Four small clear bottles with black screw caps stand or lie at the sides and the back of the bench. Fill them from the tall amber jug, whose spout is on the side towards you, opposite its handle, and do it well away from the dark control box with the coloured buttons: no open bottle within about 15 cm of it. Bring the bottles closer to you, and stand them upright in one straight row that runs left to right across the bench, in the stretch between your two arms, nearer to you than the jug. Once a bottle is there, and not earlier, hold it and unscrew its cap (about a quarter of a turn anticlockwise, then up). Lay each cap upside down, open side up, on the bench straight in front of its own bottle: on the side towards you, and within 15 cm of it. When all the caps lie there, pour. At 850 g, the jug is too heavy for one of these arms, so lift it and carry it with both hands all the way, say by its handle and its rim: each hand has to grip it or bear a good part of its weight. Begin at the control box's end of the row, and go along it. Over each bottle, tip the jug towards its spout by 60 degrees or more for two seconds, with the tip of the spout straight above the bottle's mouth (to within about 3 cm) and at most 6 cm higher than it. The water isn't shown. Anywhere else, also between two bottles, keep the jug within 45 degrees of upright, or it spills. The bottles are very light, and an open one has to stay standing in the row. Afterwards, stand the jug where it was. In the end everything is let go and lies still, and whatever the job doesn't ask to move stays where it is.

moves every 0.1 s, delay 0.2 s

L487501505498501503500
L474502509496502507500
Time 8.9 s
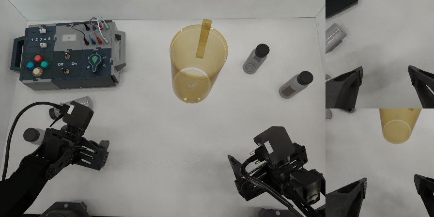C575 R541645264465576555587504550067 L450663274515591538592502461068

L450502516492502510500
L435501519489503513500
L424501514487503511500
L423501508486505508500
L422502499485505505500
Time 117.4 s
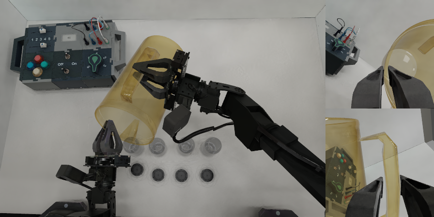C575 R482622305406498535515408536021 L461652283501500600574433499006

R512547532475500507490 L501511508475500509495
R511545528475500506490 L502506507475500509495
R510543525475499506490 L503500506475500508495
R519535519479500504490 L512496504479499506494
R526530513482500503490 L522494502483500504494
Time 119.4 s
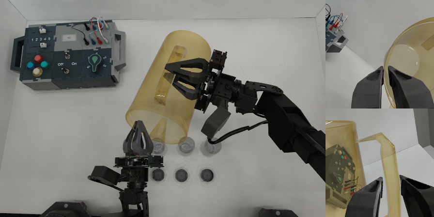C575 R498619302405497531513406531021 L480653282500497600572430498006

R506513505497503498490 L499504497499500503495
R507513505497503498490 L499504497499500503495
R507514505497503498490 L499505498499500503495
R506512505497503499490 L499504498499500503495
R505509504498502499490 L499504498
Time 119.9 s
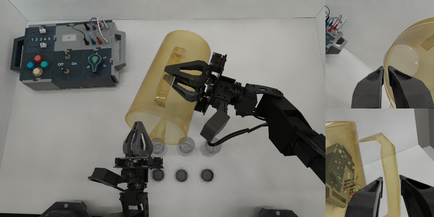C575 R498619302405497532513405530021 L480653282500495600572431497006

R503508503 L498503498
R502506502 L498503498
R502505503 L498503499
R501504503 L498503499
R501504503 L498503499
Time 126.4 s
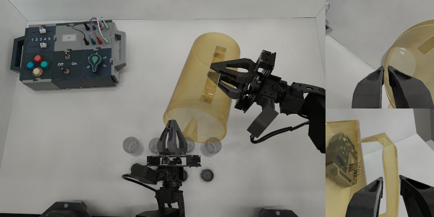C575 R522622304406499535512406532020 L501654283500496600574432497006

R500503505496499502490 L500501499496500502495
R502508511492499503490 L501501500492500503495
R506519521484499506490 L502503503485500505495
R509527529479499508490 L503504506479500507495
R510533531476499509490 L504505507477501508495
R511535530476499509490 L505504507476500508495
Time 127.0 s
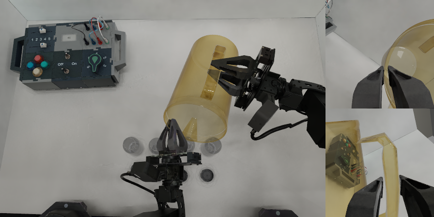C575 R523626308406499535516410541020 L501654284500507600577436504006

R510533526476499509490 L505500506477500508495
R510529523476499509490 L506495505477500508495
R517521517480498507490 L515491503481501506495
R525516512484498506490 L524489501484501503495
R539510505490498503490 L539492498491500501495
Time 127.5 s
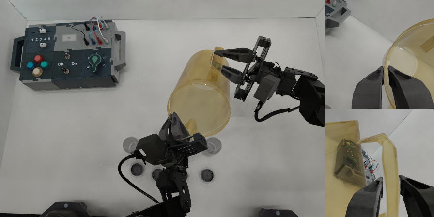C575 R527637319407499536527431567020 L502654288496539592585453524006

R548508500494498501490 L549496496495500500495
R543506495500498499490 L546503493502501498495
R534505492504498497490 L536508492507501497495
R517497487511499495490 L521508491514500495495
R506490483515499493490 L511508490518501494495
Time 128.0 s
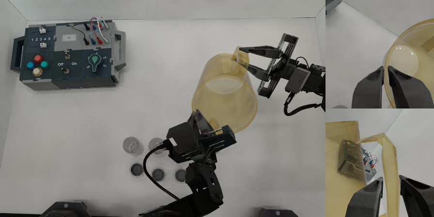C575 R543638320407498536529436571020 L517653288496545589585455527006

R499480477518499492490 L505501488521501493495
R496475474519500491490 L502497486522502493495
R494473471519500491490 L500494486523502493495
R492473469519500491490 L500494485523501493495
R493481473515500493490 L499496486518501495495
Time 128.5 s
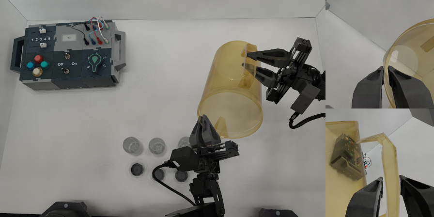C575 R543629312406498534520416550020 L521655286499519598578439512006

R495487478512500494490 L500499487514501497495
R498496488506500497490 L499500491507501499495
R500501495 L500502492503501501495
R501504499 L500502494
R501504499 L500502495
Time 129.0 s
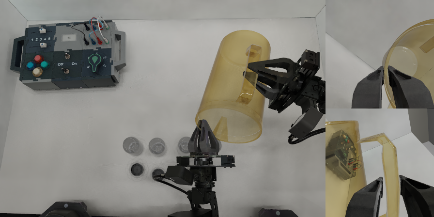C575 R540621303406498534513406530020 L520653283500496600573431497006

R501504499 L501502495
R501503500 L501502495
R501503500 L501502495
R501503500 L501502495
R501503500 L501501495
R501503500 L501501495
R501503500 L501501495
R501502500 L501501495
L500501496
L500501496
L500500496
L500500496
L500500496
L500500496
L500500496
L500500496
L500500496
L500500496
L500500496
L500500496
R502505507495500501490 L501501498496500502495
R504510512491500503490 L501501499492500504495
R506517521486500505490 L502501502485500506495
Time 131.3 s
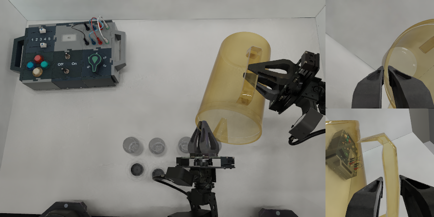C575 R541622303406499534513406531020 L520654282500496600573432497006

R508522527483500506490 L503501505480499507495
R508526529481499507490 L503501506478500508495
R508527528481499508490 L504501507478500507495
R507524525481499508490 L504496506478500507495
R507520522480499507490 L504491506477499506495
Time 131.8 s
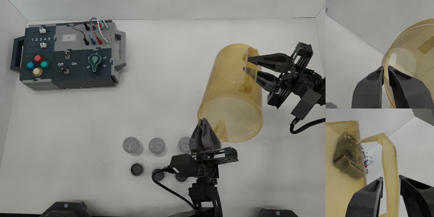C575 R544633312406499535521419555020 L521656284499520598581442512006

R502513525480499507490 L501483510477499506495
R496509528481499507490 L498477514478499505495
R486507535481498507490 L489474523478498505495
R478506541481498507490 L483472530478498505495
R473508544481498507490 L479474535478497504495
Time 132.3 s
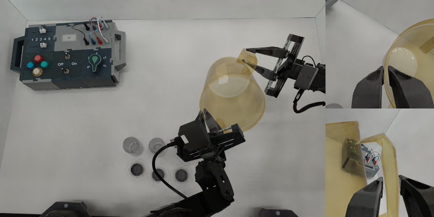C575 R547642323406499535529445578020 L520652290494550586588462529006

R471510543481498507490 L479474537479497503495
R469514541482498506490 L478479536480497503495
R468517538483498506490 L478483536481496503495
R467521536484498505490 L477488536482496503495
R466524534484498504490 L477491537483496503495
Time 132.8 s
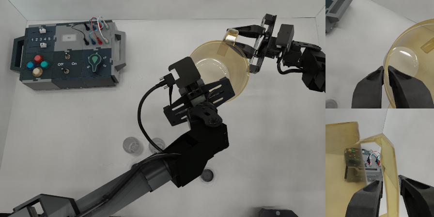C575 R537649341405499532531476592021 L511645307484574565590484541006

R469519528488498503490 L480492530486497502495
R474513521491498502490 L484491524490497501495
R482504512496499501490 L491489513495498500495
R488497505 L496487507
R491493502 L499486503
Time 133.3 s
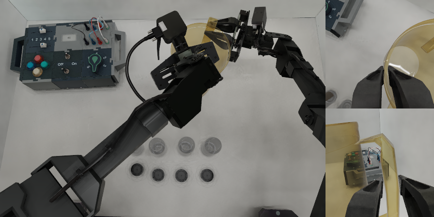C575 R527660353405498530530500595021 L502647320476586545589501545006

R492492502 L500486502
R492493501 L500486502
R492493501 L499486502
R495495501 L500488501
R496495500 L502489501
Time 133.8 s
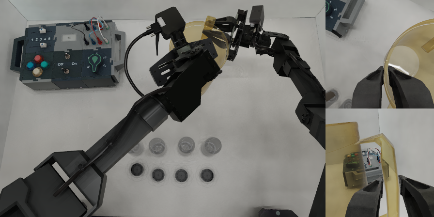C575 R526660354405498530530501595021 L501647320475587544589502546006

R497496499 L502490500
R499497499 L501491501
R498497499 L502492501
R499498499 L501493501
R499499499 L501494500
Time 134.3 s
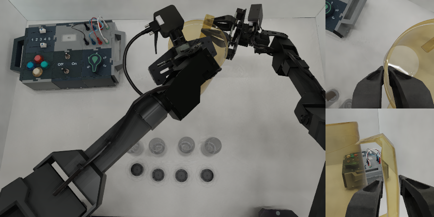C575 R525659355405498530530501595021 L501646321475587543588502547006

R499499498 L501495500
R499501498 L501495500
R499502498 L501497500
R499502498
R499502499 L501498500
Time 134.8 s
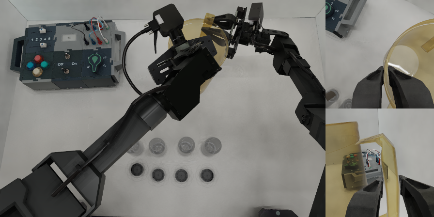C575 R525658355405498531531500595021 L501645321476587544588501547006

R499503499
R499502499
R499502499
R499502499
R499502499
R499502499
R499502499
R499502499
R501502498499500499490 L500501500499500499495
R502502497498500498490 L500503500
R503505497497500497490 L500505499498500497495
R503506497496500497490 L500507499497500496495
R502506497496500498490 L499508498496500497495
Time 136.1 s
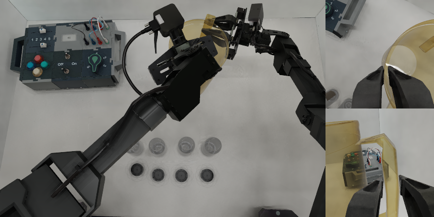C575 R525659354405500530530500595020 L502644321477587544589500546006

R501506497496500498490 L498507499497499498495
R500509498497500499490 L498510499
R500512498 L498514500
R499514498 L497516500
R499516499 L496518499
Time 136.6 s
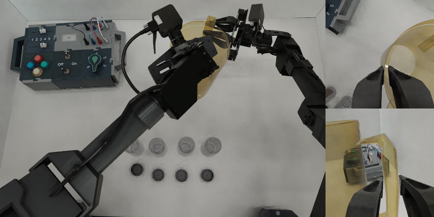C575 R526660354405503530530501595020 L502646320480589542589498546006

R497517498 L497517499
R497516498 L497516499
R497513499 L497513499
R497512499 L496512500
R497511499 L496511500
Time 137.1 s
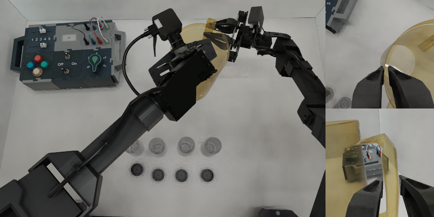C575 R527663354405504530530500595020 L503648320481589543589497545006

R497510499 L496510500
R497511499 L496511500
R498509499 L497511500
R499506500 L497509500
R501504500 L499508500
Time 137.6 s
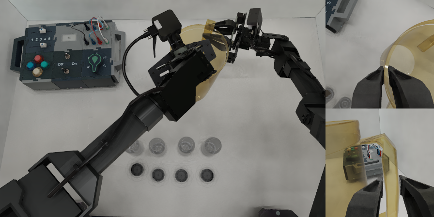C575 R526664353405503530530502595020 L502649320481589542589498546006

R501502500 L499507500
L499505500
L499505500
L500505500
R502501501 L500505500
L500505500
R502501500 L500504500
R502501500 L500504499
R502501500 L500504499
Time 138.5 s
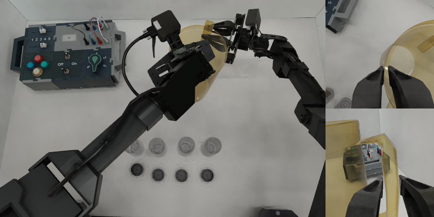C575 R526665353405503530530502595020 L502650320480589542589498546006

R502501500 L500504499
L501504498
L501504498
R501500500500500500518 L501504498499500500533
R500500499500500500518 L501504498499500500533
R500500499501500500515 L500503498498501501524
L499501498498501501505
L499500498
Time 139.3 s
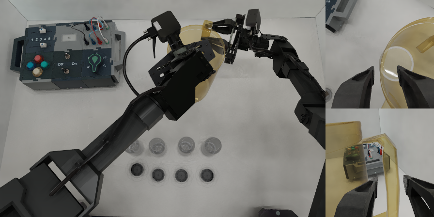C575 R526666353405504530530503595036 L502651321481589542588497547035

hold
hold
hold
hold
R503500499 L500495499
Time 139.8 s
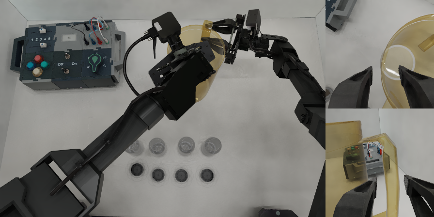C575 R526666353405504530530503595037 L502651320480589541589498546038

R507498498 L501491497
R517498495 L504482494
R524496494 L507474491
R534493492 L510463487
R539491490 L512455484502501498500
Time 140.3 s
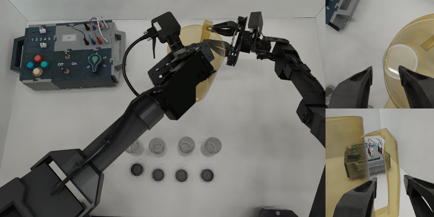C575 R529667352405504530530504595037 L501650319479589539588501547038

R534491490 L511457485502501498500
R528492491 L509463487
R515494494 L505475493
R505494497 L503483497
R500495499 L502488499
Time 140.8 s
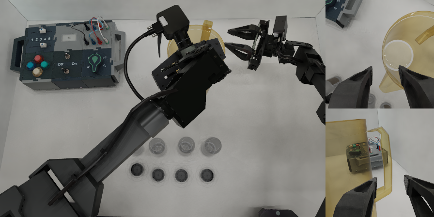C575 R543666348405503531531504595037 L505638313478589539588501547038

R500494499 L502489499502500498500
R499494499 L502489499
R499494499 L501491499
R499496500 L501495499
R500498500 L500498500
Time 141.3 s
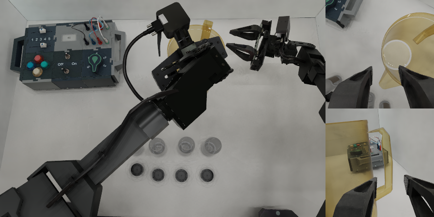C575 R544665348405503530530503595037 L505635313479589540588500547038

hold
hold
hold
hold
hold
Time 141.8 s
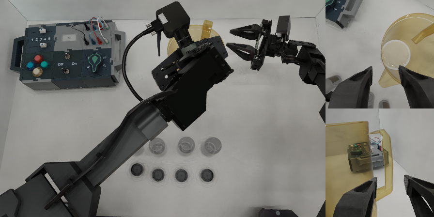C575 R544665348405504530530503595037 L505635313480589540589499547038

hold
hold
hold
hold
hold
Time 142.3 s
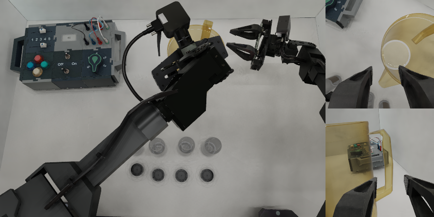C575 R544665348405504530530503595037 L505635313480589540589499547038

hold
hold
hold
hold
hold
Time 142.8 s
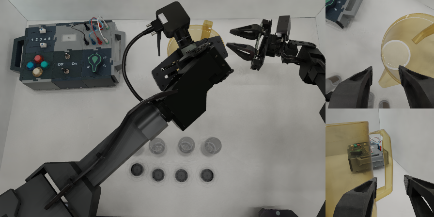C575 R544665348405504530530503595037 L505635313480589540589499547038

done
